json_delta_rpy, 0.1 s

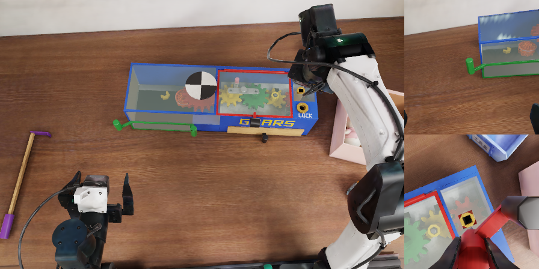R 434 -245 196, 36 -19 -91, -48 -88 0, 20. L 225 241 170, 96 -3 -29, -7 -99 -13, 99. Camera 28 23 885, 37 -1 -93, -5 -100 -1

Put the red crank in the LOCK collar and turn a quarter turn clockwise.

{"right": {"position": {"x": -2.3, "y": 0.3, "z": 1.7}, "rotation": {"roll": -0.2, "pitch": 0.0, "yaw": 4.1}, "grip": 0.06}}
